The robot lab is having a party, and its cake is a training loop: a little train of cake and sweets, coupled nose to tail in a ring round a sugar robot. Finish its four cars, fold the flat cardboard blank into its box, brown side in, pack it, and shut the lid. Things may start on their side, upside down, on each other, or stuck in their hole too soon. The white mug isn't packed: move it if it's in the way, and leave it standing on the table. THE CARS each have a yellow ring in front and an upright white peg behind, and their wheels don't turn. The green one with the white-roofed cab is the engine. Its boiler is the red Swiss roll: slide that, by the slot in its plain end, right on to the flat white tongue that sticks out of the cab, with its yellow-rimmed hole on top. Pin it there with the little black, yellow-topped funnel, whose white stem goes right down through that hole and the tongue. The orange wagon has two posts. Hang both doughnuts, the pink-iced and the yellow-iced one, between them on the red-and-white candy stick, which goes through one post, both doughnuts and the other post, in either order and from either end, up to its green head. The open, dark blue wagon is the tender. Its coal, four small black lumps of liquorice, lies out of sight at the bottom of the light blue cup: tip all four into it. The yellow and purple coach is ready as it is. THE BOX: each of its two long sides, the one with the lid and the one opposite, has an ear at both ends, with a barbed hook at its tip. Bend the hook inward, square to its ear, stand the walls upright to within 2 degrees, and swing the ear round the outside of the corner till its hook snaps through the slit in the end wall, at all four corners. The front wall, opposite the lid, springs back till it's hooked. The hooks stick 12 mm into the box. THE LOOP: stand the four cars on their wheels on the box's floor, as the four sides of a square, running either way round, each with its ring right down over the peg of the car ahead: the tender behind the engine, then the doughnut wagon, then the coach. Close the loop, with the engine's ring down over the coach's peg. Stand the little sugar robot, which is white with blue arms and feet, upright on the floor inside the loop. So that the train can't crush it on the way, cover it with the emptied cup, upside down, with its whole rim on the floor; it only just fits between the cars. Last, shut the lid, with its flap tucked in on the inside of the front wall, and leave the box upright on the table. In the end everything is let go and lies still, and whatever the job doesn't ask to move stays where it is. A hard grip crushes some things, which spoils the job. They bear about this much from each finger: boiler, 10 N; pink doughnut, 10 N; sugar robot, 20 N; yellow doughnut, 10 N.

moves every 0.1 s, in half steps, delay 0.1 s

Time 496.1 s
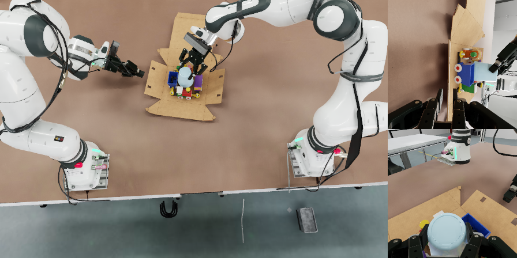C572 R484759397443557440428501569064e610658388 L433772406588546489546411493020e377635357

R501510502
R501506502
hold
hold
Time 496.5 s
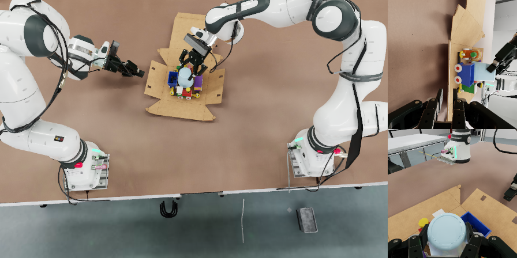C572 R484761397443557440428501569064e610658388 L433772406588546489546411493020e377635357

hold
hold
hold
hold
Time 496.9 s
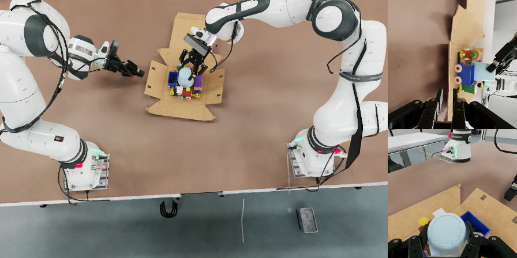C572 R484761397444557440427500569064e610659388 L433772406588546489546411493020e377635358

R499506498
R499514498
R499522498
R500528497
R500532500
R500530500
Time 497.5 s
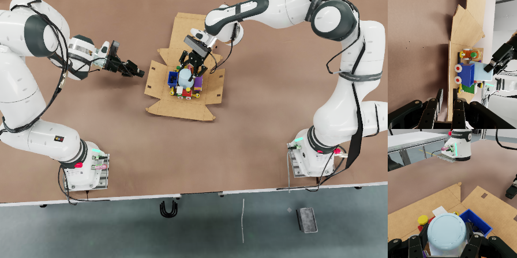C572 R484764397444558441428500569064e609660389 L433772406588546489546411493020e377635358

R500528503
R498524501
R497516502
R498514501
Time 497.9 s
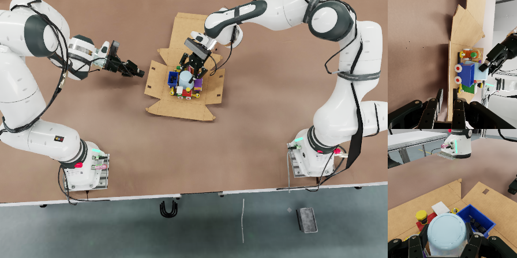C572 R484768397444557440428501569064e609662390 L433772406588546489546411493020e377635358

R498514501
R500516503
R500518503
R500514503
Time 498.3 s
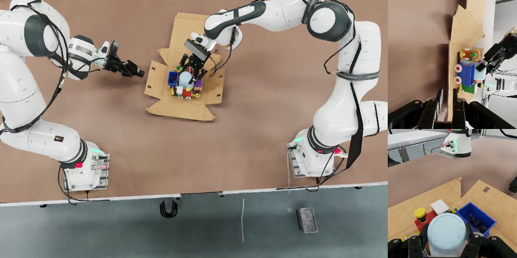C572 R484770397444557440428501569064e608664390 L433772406588546489546411493020e377635358

R498508501
R500508500
R500508500
R500508500
R500508500
R500508500
R500508500
R500508500
R501508502
R501508502
R501508502
R501508502
R501504502500500500514
R501502502500500500513
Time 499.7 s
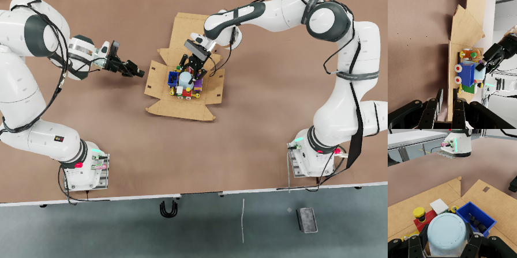C572 R484770397444557440428500569064e608664391 L433772406588546489546411493020e377635358

R501502502500500500513
R501502502500500500508
R506480508
R515458516
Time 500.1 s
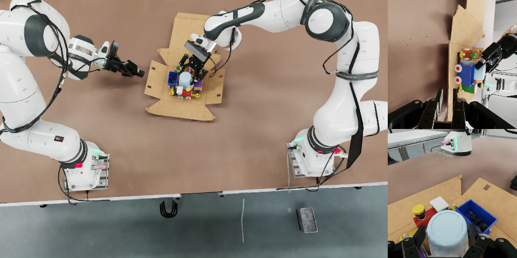C572 R484772397444557440427500569077e608665391 L433772406588546489546411493020e377635358

R526436528
R540420532
R557404537
R566394540
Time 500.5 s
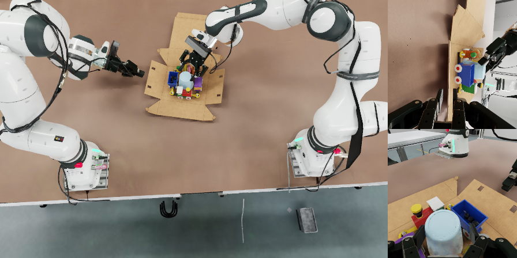C572 R485767402442557441428499570076e610664391 L433772406588546489546411493020e377635358

R556416523
R541440507
R527464489498500494500
R518478478495500494500
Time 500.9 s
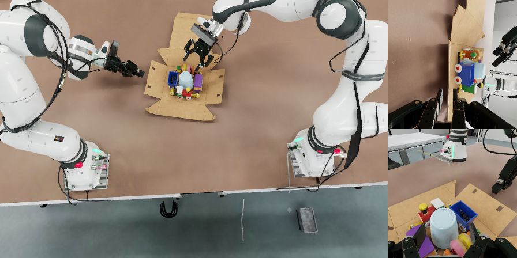C572 R490758409441556442428497569076e614659390 L433772406588546489546411493020e377635358

R517480477495500494500
R517480479495500494500
R518480484498500494500
R517482489
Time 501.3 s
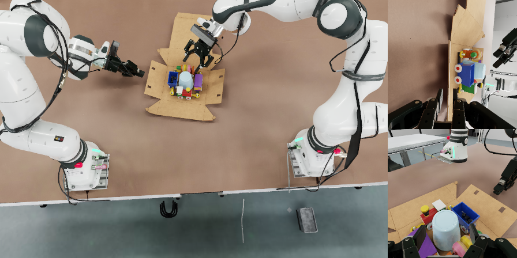C572 R490757407442556441428499569076e615658389 L433772406588546489546411493020e377635358

R516488495
R510494497
hold
hold
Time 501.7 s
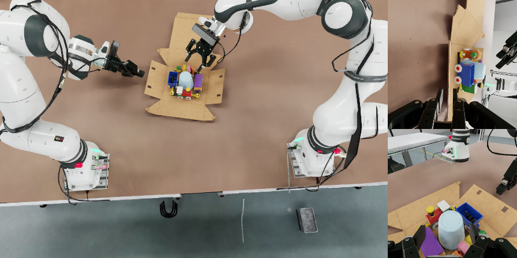C572 R493755406444558441428500569076e616655388 L433772406588546489546411493020e377635358

R493502501
R492502503
R492500503
R492500503
R492500503
R492500503
R492500503
R492500503
R503474500488510497460
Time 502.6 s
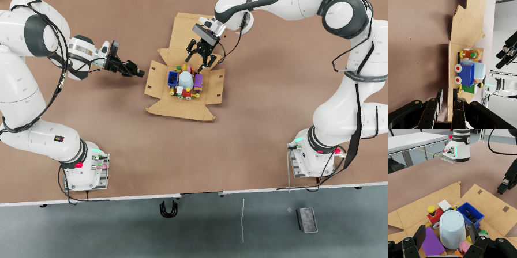C572 R493755406444558441428500569076e616655388 L433772406588546488546411493020e377635358

R516448498478520492460
R528440494467528487460
R545444490465532484460
R559460485464534480476
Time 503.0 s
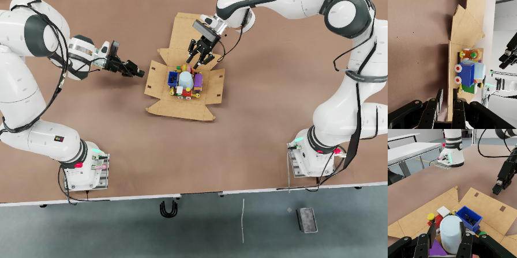C572 R493751406441554440433508574044e618654388 L433772406588546488546411493020e377635358

R564472478463534478485
R563482474463534475500
R562488472463534475500
R560492473463534475500
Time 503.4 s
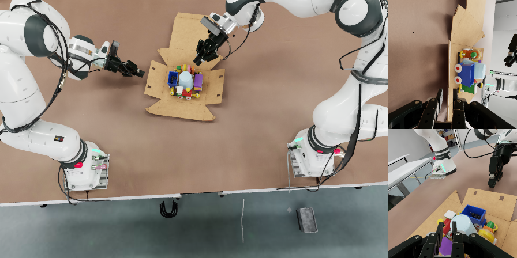C572 R499746406434547441451532581019e624649385 L433772406588546488546411493020e377635358

R559494475464534477500
R560498476464536477500
R560500479466536476500
R560506479465536474500
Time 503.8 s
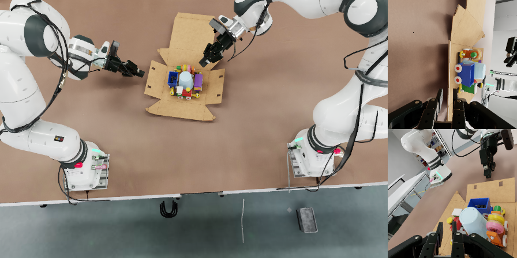C572 R506746403428541444468552579019e628645383 L433772406588546488546411493020e377635358

R559510482466536473500
R557512481466538473500
R557514481466538473500
R557518481466538473500
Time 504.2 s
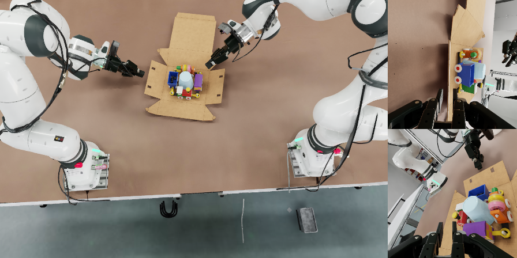C572 R512747402423538448487570570019e632642380 L433772406588546488546411493020e377635358

R558520483466536473500
R558522483466536473500
R559524485466536473500
R559526485468538472500
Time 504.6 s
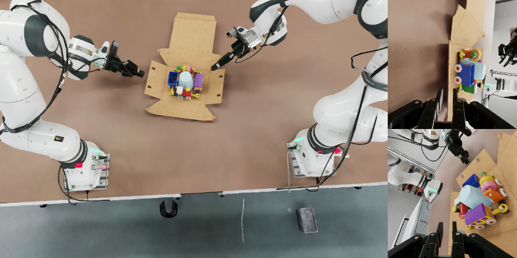C572 R518749400419536454506583555019e635639377 L433772406588546488546411493020e377635358

R559530485468538472500
R558532483469536473500
R556532484469534473500
R555532486470532475500
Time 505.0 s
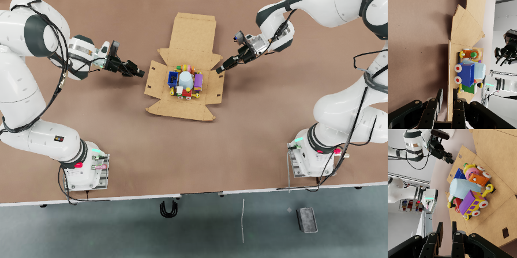C572 R523753399415536461521590539019e636637375 L433772406588546488546411493020e377635358

R553534487472530476500
R554538488472530476500
R554544488472530476500
R553548490474530477500
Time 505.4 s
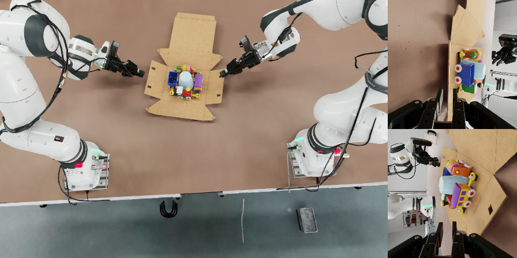C572 R528758397413538467533592519019e638636374 L433772406588546488546411493020e377635358

R548546490478526479500
R542542493481522482500
R534538494486516485500
R525534496491512489500
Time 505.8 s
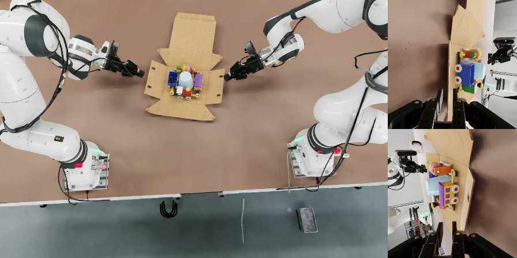C572 R534764396413542473543590501019e638636374 L433772406588546488546411493020e377635358

R519532495494510492500
R515532496495508494500
R512534496495508494500
R511534494495508494500
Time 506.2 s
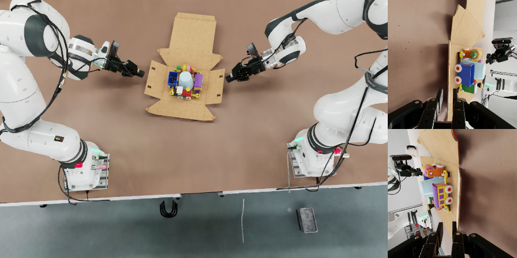C572 R536767396413543475545589497019e639637374 L433772406588546488546411493020e377635358

R508534494495506494500
R506528495496504495500
R505522496499504496500
R504518499
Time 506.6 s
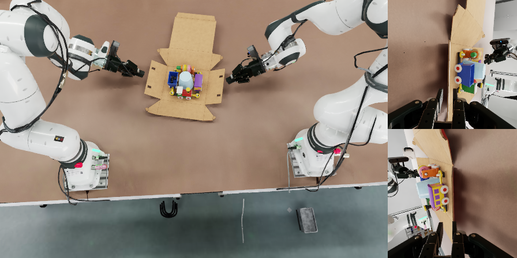C572 R537770395413543476546589494019e639638376 L433772406588546488546411493020e377635358

R504516499
R504514499
R504514499
R503512498
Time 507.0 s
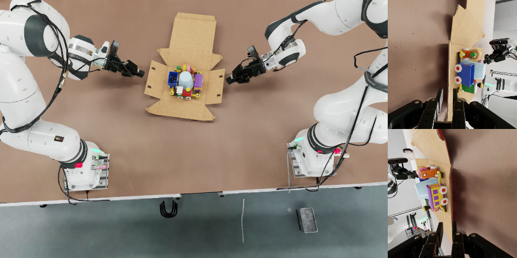C572 R537770396413544477547588493019e639638376 L433772406588546488546411493020e377635358

R503510498
R503506498
hold
hold
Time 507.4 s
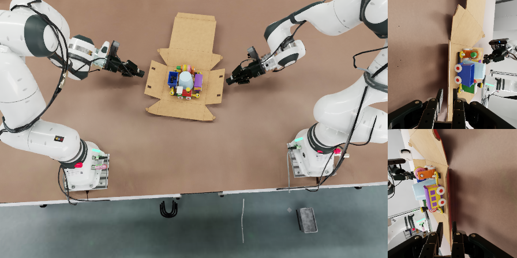C572 R537772395414545477548588493019e639638376 L433772406588546488546411493020e377635358

hold
hold
hold
R488506497 L515504496501500504500
R476510496 L525508493501500507500
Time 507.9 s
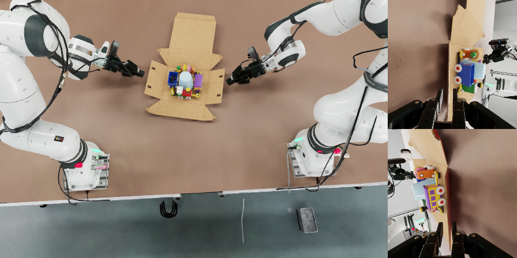C572 R537772395414545477548588493019e639639376 L433772406588546488546411493020e377635358

R468516492 L534512491500500510500
R465516494 L536514495502498509500
R464512500 L534512499502496506500
R466508506 L528510504501494504500
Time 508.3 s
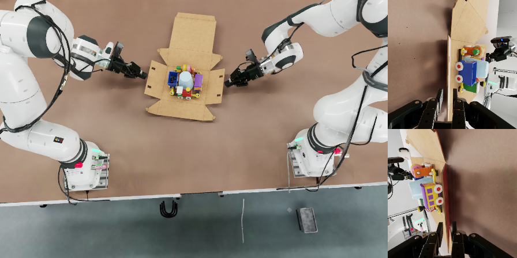C572 R535774393414545477548587493019e638640378 L436774404586549486548413492020e380635357

R475504510 L521508507502492503500
R476504508 L519510508501492502500
R476504508 L519512508501492502500
R473504508 L522514506501492502500
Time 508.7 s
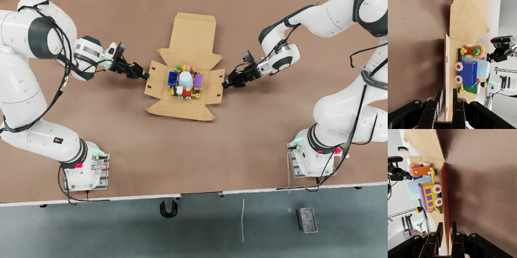C572 R532776392414545477548588493019e636642380 L439774404586550485549413492020e381635357

R475504510 L521516507501492502500
R479502509 L518514507501492502500
R483500511 L513514507501492502500
R486498511 L511514507501492502500
